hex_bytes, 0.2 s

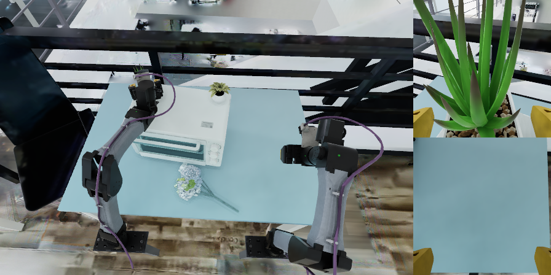R 333 665 342, 2 88 48, 100 0 -4, 79. L -259 665 686, -29 20 94, 96 -1 29, 78. Camera 979, 1 85 53, 100 -1 0

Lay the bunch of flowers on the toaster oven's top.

77475086882E8137572627CF8087598037EB80F24A
